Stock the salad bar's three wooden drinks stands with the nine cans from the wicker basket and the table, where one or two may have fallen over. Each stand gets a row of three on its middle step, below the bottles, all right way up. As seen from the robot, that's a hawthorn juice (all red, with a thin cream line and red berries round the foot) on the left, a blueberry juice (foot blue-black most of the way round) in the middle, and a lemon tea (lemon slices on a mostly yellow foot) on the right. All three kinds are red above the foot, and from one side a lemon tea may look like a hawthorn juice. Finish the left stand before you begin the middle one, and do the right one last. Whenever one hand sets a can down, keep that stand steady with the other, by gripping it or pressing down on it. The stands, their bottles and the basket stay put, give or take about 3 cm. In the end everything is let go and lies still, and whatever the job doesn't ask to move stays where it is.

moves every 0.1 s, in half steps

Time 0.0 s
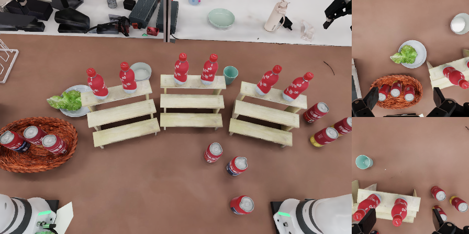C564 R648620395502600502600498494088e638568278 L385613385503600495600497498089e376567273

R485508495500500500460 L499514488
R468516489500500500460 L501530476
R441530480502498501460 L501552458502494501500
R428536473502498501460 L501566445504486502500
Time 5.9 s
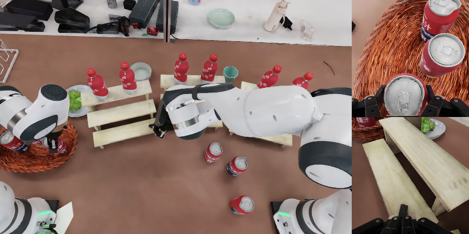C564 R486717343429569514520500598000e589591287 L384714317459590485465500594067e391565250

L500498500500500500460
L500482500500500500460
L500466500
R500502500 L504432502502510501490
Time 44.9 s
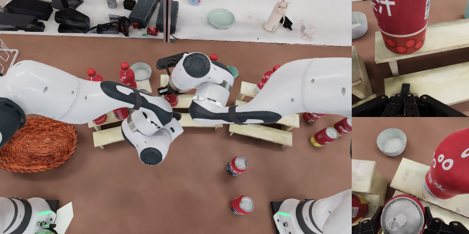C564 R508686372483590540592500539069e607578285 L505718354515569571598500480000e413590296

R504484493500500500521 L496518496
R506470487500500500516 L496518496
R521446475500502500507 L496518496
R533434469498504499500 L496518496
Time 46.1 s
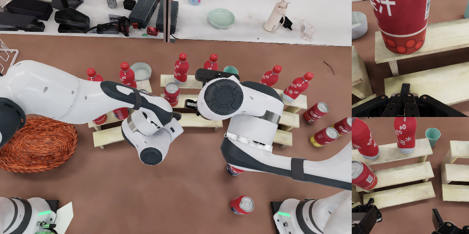C564 R540661335513588545597497478088e630564247 L505718354515569571598500480000e413590296

R544506375503552499500 L496500496
R544510375502552501500 L496494496
R544518375502552501500 L495494497
R545524377501552503500 L496496498
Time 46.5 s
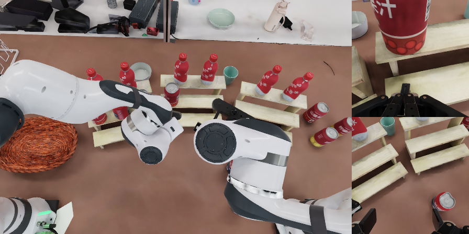C564 R549663308529588538581498442088e635565236 L505717354515569570598500480000e412590296

R550536382501552503500 L496500498
R552544385501552503500
R558554392498552504500
R558560397498550504500
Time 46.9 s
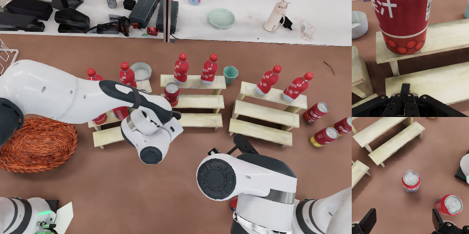C564 R560673285539589524553500415088e640566229 L505718354515570570598500480000e412590296

R562570406498540504500
R563578409500530504500
R564582420500518504500
R561584430501508503500
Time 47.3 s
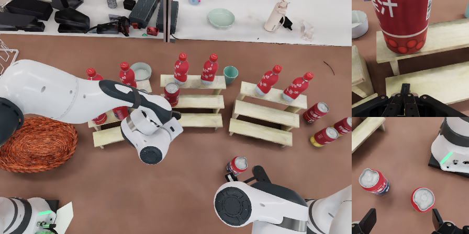C564 R571686268542590516536500407088e646569223 L505718354514570570598500480000e412590296

R550578449
R540570464
R527554486
R515544496
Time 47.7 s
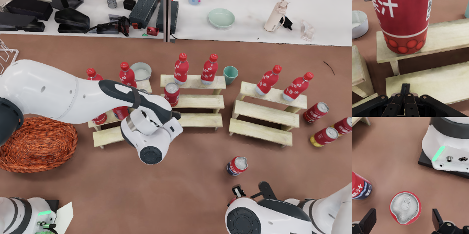C564 R580701260541590516535500406088e649569222 L505718354514570570598500480000e412590296

R505522503e484502492
R503508504e494504486
hold
R504500500
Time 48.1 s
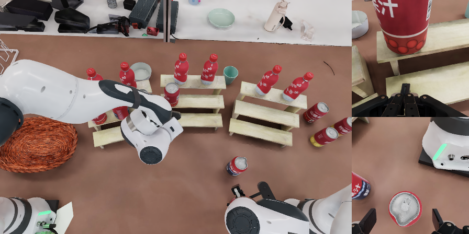C564 R580703260541590516535500406088e647569221 L505717354514570570598500480000e412590296

R504502500
R504502500
hold
hold
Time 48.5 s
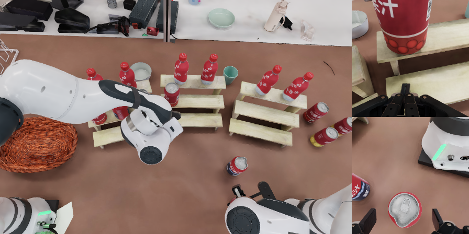C564 R581703260541590516535500406088e647569221 L505717354514570570598500480000e412590296

hold
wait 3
R502510501
R503520504
R506532505
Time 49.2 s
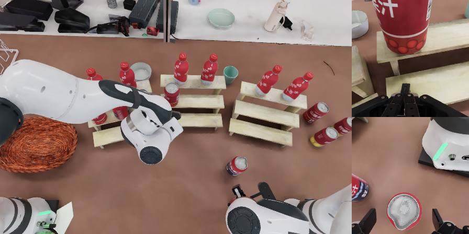C564 R582706260541590516535500406088e645569221 L505717354514570570598500480000e412590296

R508538506
R508536506
R506532505e467498499
R503522504e475502492
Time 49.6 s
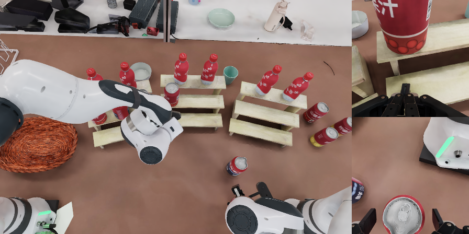C564 R583713261541590516535500406088e640568224 L505717354514570570598500480000e412590296

R501516503
R500508500
hold
hold
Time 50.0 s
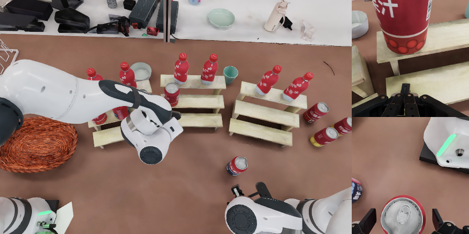C564 R584714261541590515535500406088e638568223 L505717354514570570598500480000e412590296

hold
R499500502501500498460
R500502500500500500460
R500500500500500500460
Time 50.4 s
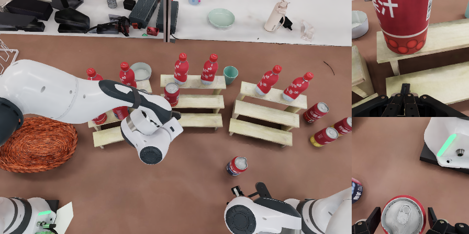C564 R583714262541590516535500406071e637568223 L505717354514570570598500480000e412590296

R500498500500500500460
R500498500500500500460
R500496500500500500460e503508479
R500482500500500500460e521514466
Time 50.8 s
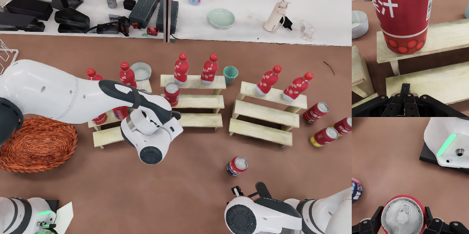C564 R583714262541590515535500406067e637568223 L505717354514570570598500480000e412590296

R499466502
R488448516500498500490
R479440530497496501490
R459438565496484504490
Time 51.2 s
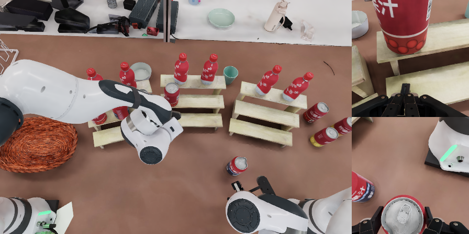C564 R580704266539590517538500408067e644571216 L505717354514570570598500480000e412590296

R446440587496472509490
R437448605496460513490 L500502500
R439452606497450514490 L500504500
R442456608500446513490 L500506500
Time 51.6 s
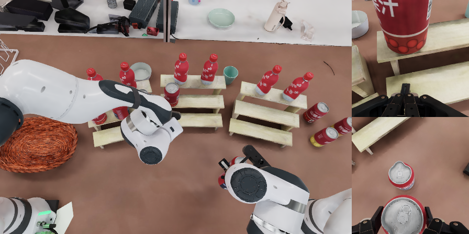C564 R567692287524594525566503425067e643570218 L505718354514570570598500480000e412590296

R445458611501444512490 L502506501
R449458617504444511490 L502508501
R455458618505444509490 L502506501
R461460619507442504490 L502508501
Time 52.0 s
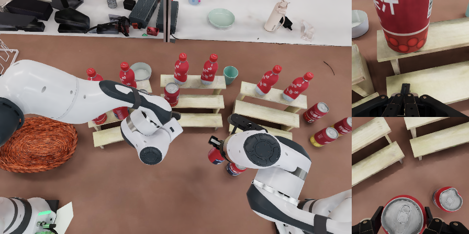C564 R557683311505594534591510460067e640567227 L505718354514570570598500480000e412590296

R460462621508442502490 L502510501
R457468624510442498490 L502512501
R455472623511442496490 L502514501
R449478622512442495490 L502516501
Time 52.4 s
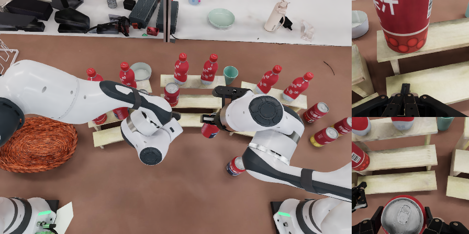C564 R548677336490591540600509504067e633564242 L505718354514569571598500480000e412590296

R446482623511440492490 L502518501
R442490621507450490490 L501518498
R441492620507462490490 L501518498
R449504604505478494490 L501518498
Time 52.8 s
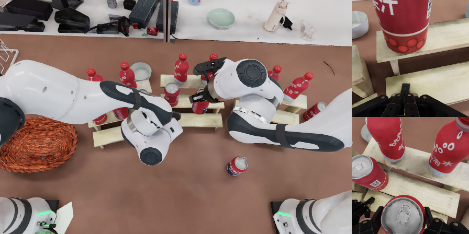C564 R537676361483590540593501537067e624566263 L505718354514569571598500480000e413590296

R461516588502492496490 L501518498
R477530556 L501518498
R484534537 L501518498
R495532515 L501518498
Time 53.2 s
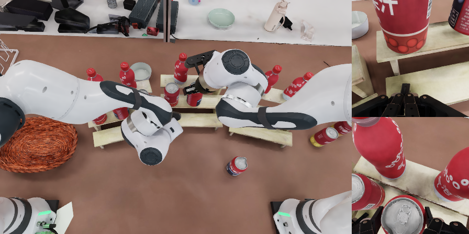C564 R533683371483590540592500539067e619570275 L505718354514569571598500480000e413590296

R496524509 L501518498
R497514505 L501518498
R496512503 L501518498
R496506503 L501518498
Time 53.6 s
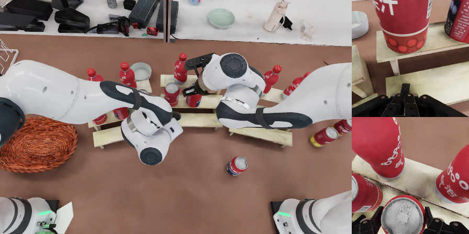C564 R533686372483590540592500539067e618571277 L505718354514569571598500480000e413590296

R497502501 L501518498
L501518498
L501518498
L501518498
L501518498
L501518498
L501518498
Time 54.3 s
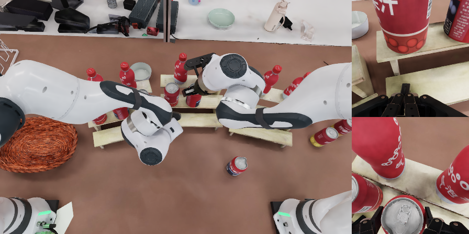C564 R533686372483590540592500539067e618571278 L505718354514569571598500480000e413590296

L501518498
L501518498
L501518498
L501518498
L501518498
R500502500500500500521 L501518498
R500500500500500500521 L501518498
R503486495500500500521 L501518498
